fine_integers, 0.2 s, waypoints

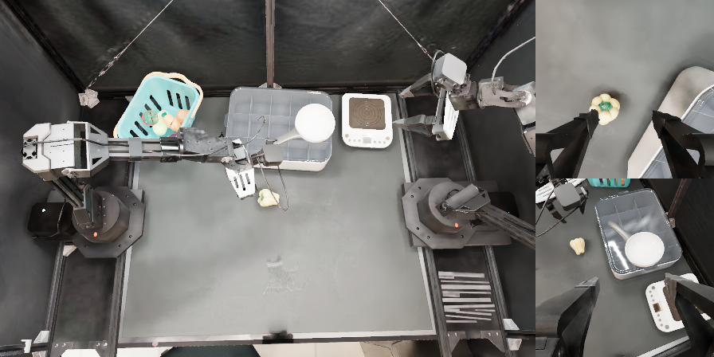R 138 -270 371, 27 74 -62, 95 -32 3, 71. L 81 76 108, 3 -15 -99, 97 25 0, 68. Camera -271 22 1069, 35 -1 -94, -3 -100 0
13840,-26998,37137,-19879,-14464,-9871,7100,8101,7604,10836,18512,23870,-1451,6772

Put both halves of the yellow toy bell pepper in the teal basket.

13842,-26999,37127,-19900,-14448,-9868,7100,6980,5768,10358,17943,23986,-1630,6840
